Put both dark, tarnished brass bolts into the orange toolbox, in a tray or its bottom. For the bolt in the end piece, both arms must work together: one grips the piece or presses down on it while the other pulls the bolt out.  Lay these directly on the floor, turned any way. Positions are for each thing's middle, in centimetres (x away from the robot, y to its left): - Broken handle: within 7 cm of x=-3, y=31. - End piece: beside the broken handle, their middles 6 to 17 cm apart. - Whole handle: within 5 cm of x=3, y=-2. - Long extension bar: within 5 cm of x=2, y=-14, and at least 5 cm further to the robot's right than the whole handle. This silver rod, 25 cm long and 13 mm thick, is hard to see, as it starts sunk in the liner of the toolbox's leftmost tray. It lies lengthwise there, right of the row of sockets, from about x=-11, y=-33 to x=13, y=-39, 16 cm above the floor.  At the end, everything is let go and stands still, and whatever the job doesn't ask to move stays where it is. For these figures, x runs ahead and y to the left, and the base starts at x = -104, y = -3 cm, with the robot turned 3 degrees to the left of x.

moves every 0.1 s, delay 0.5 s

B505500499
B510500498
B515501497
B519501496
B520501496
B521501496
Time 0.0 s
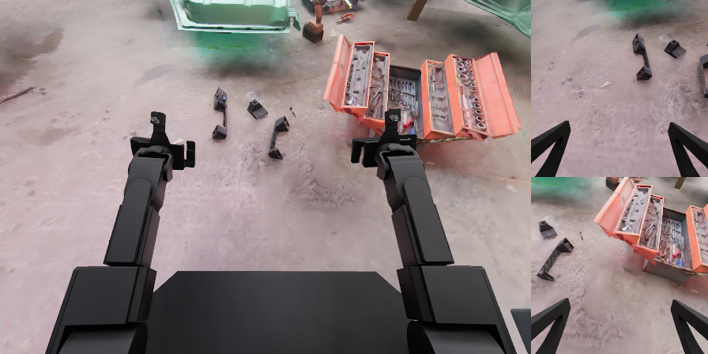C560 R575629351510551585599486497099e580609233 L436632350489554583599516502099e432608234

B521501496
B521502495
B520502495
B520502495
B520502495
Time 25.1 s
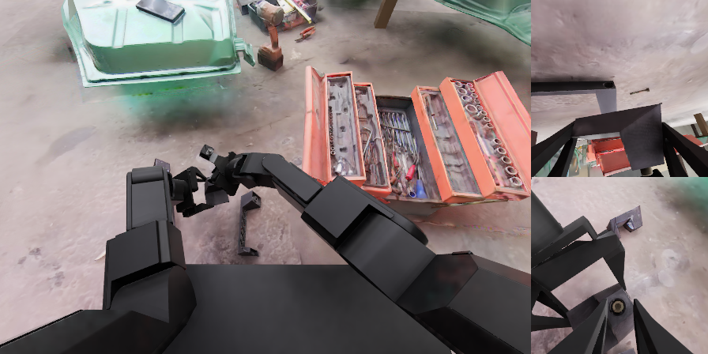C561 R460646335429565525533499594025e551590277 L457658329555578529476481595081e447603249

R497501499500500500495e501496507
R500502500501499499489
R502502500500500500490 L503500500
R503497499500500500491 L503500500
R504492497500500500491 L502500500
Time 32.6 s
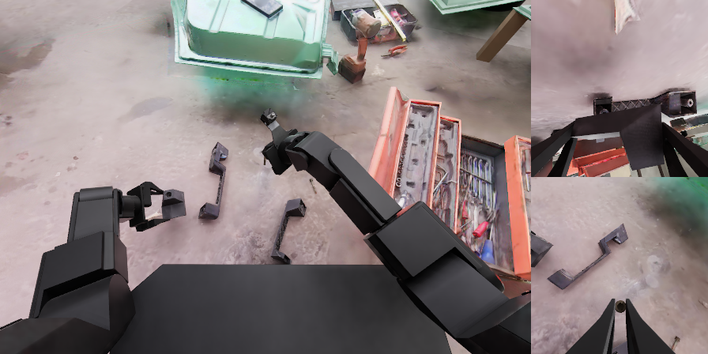C560 R508627344452571552576504565010e581598260 L425676318552579531475479595081e425601245

R561497509497518498491 L499504504
R561498506497518498491 L498500507
R561499505497518498491 L498499508
R562501498497518498491 L497498508
R563502493497519497491 L498498507
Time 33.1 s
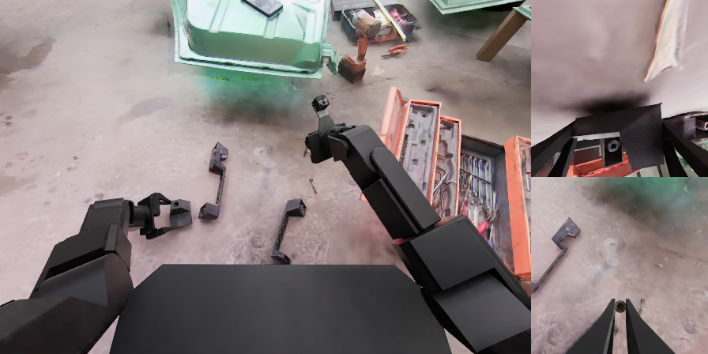C560 R534624349470574560592505540010e588598254 L425684317554579530475481595081e424599250

R562505485496519497491 L498498507501498499514
R560506481496518497491 L498498507501498499510
R561505477497518497491 L498497507501499499517
R561505476497518497491e508502475 L498498506500499499510
R555508477496518497491e503503479 L497492504500499499506
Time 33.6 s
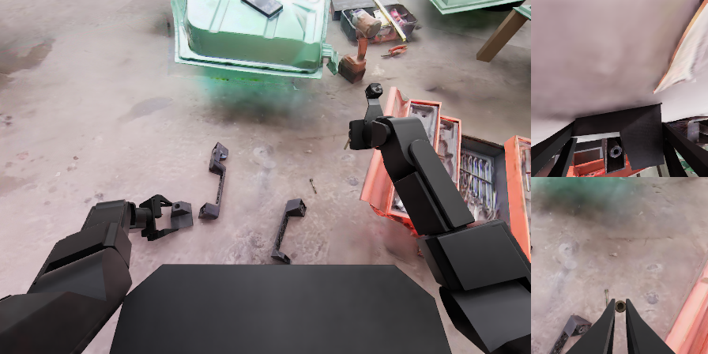C560 R566621351493578562600505504010e595597248 L426685317554579530475482595082e423598252

R550511479496519497491 L496485502
R535520484497511497491 L491467503
R525529487498504499491 L489456498
R517537488496502499491 L493460500504508508495
R513537489495502499491 L501465506506515513495e502505487
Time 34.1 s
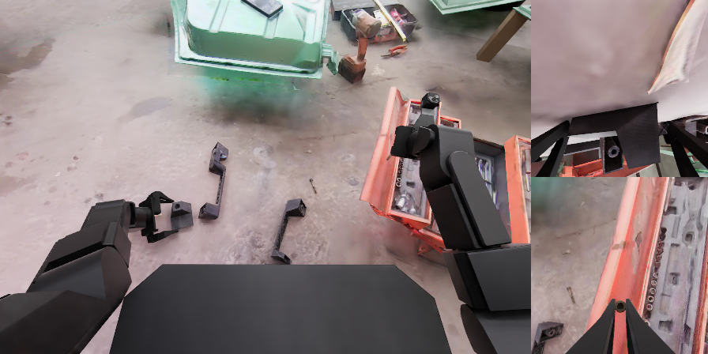C560 R591623342513581557597503475010e599597240 L426685317555579529473483595099e423598250

R508528494496501499491 L511474511507520514489e502503495
R505524496497501500491 L519483511506521514492
R506520501497501500491 L527494505503523515489
R507520506497501501491 L529496506504523514493
R507519510 L526499505504523514489
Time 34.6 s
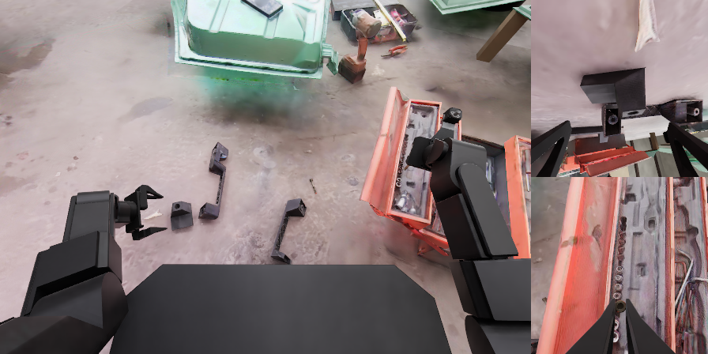C560 R601630340520580557594501466010e599598236 L421668316550582526482481597094e423600243

R506518511 L524500504504523514493
R505521507497501500491 L521501502503523514490
R503524503496501501491 L520501502503522514493
R501524497495501501514 L519501503503522515489
R499522493495501501511 L518500505503522515493
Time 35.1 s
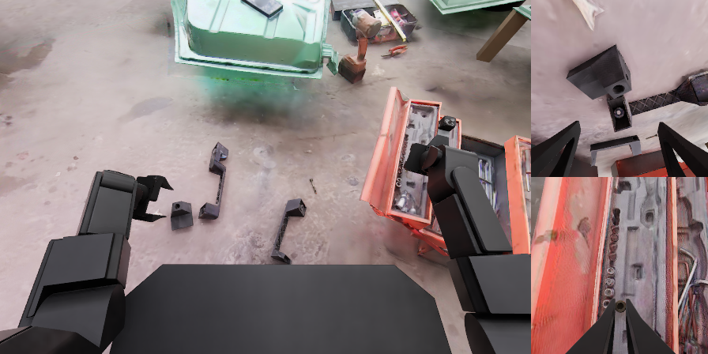C560 R604636344521580556594500466010e599597239 L430662322533593516529474592073e422600244

R498519492496500501508 L518499506503523515490
R498514494497500501500 L517498508504523515493
R499506494497500501500 L516495512505522515489
R499500494497500500500 L516493515505522514493
R488488497498498500500 L517493515505523514491
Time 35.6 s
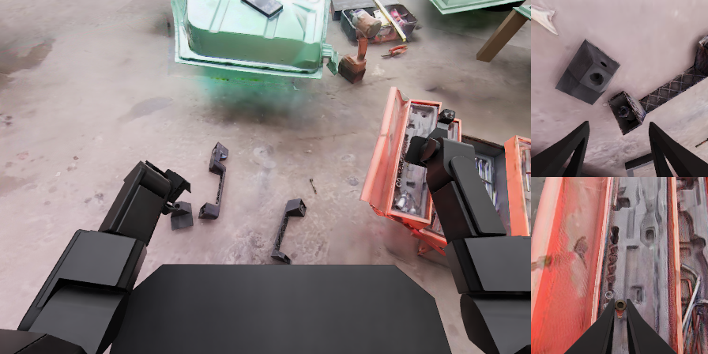C560 R605638347521580556594500465020e598597243 L440664322513599510568484572055e422599248

R476479501498496500500 L516494514505522515495
R460481506499494499500 L520496513505522515500
R447489508498492500500 L523497514505522515500
R437493511497490501505 L523498513504522514500
R441491512498491500505 L520500512503522514500
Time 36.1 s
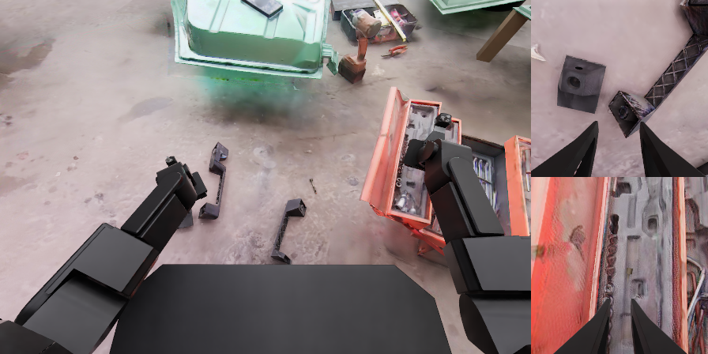C560 R602638345519584551594500466020e597597244 L447664325491598515592503539038e423597253

R444495509498492500506 L519504511502517512500
R444499507497491501500 L521506512501513510500e520501514
R447514502496491501500 L521507513501507505500e523503512
R455525499495491500500 L519509511
R466544491493491499500 L508505509
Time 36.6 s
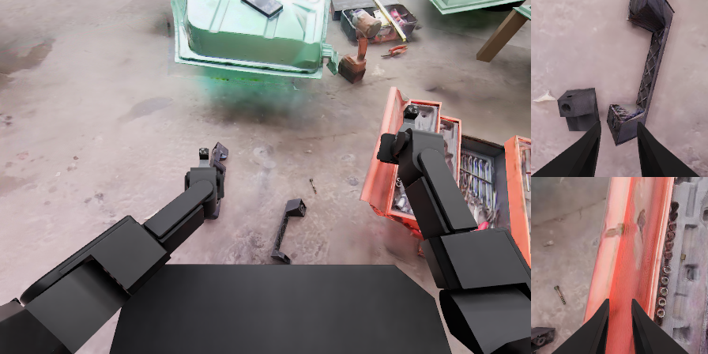C560 R580635347513587547597498478024e591599248 L455663330475592529597524506036e425596259

R474552488493492499500 L502501506
R479557483492493499500 L501499505
R478558482492493500500 L502500504
R479554483492494501500 L502499504
R483550487493496500500 L501500504
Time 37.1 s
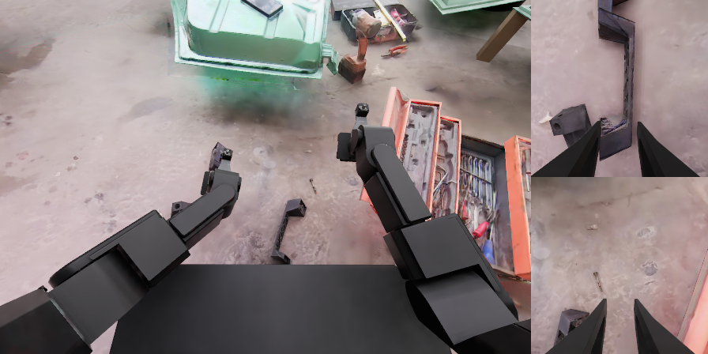C560 R555641348503590544600499494026e581600254 L463666333472590533595532496036e431596263

R490536493495498499500 L503499504
R492523499496500499500 L503500502
R496510504 L502501500
R497505501
R500504499
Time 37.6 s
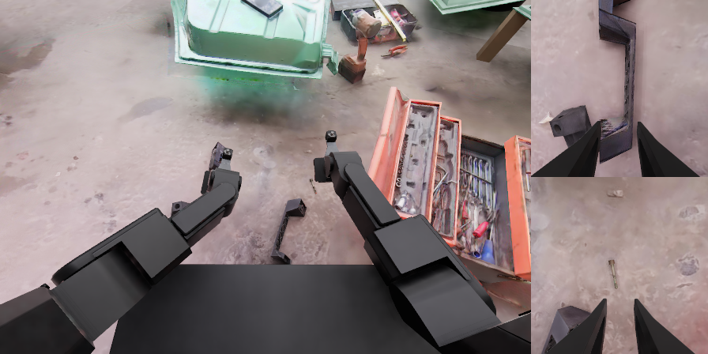C560 R544666343499593536600499506026e574601256 L462666334471590533595532496036e432596264

R500504498
R500504498
R500504498
R500503499
hold
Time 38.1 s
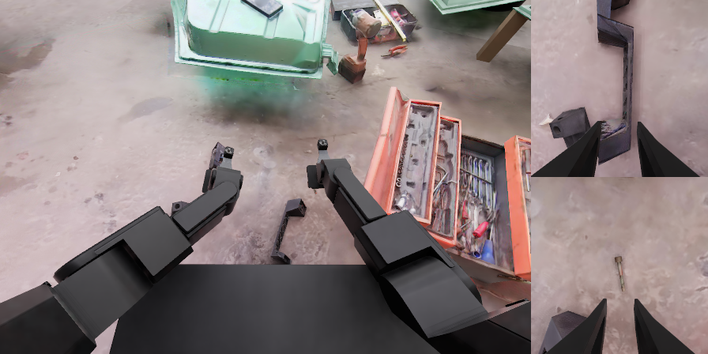C560 R543669343499594535600499506026e571601258 L463666335471590533595532495036e432595265

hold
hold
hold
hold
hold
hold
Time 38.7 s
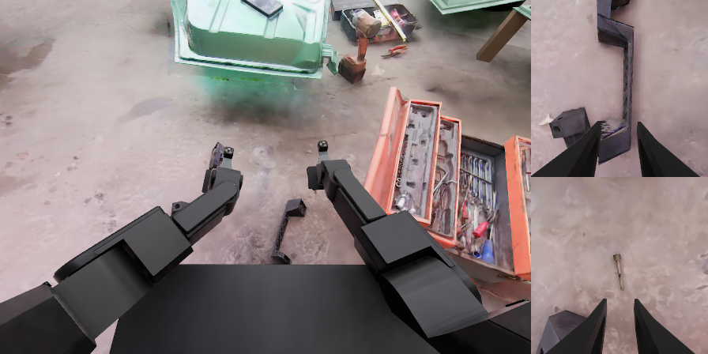C560 R543671343500594535600498506026e571600260 L463666335471590533595532495036e432596265

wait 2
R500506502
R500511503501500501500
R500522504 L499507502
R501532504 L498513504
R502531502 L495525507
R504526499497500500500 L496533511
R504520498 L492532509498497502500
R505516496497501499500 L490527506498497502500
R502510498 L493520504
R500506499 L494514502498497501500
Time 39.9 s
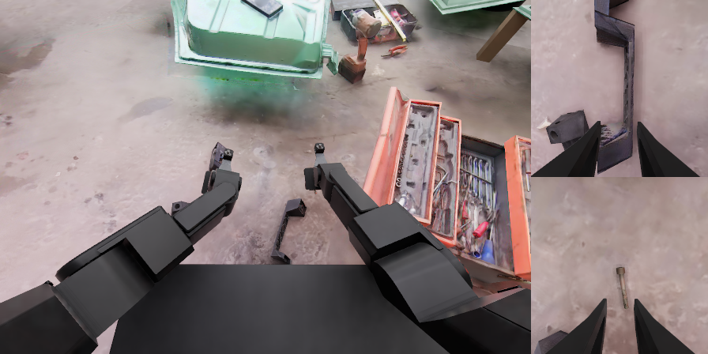C560 R541679347498593537600499507026e568598265 L462671336472589535595532493036e435595266

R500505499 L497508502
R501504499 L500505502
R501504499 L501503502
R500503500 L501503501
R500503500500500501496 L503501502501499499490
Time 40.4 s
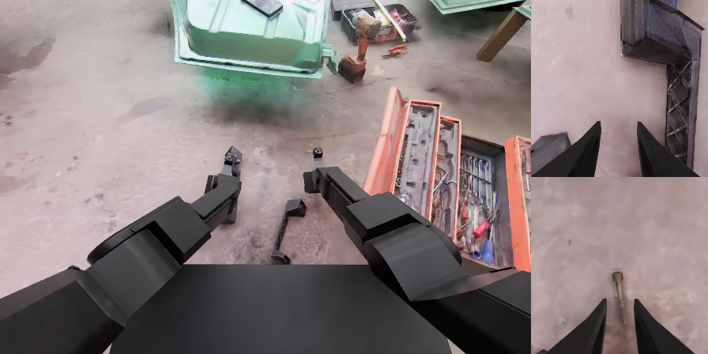C560 R542685348499593536600499507026e565595271 L459683340470589533594534494036e443594271

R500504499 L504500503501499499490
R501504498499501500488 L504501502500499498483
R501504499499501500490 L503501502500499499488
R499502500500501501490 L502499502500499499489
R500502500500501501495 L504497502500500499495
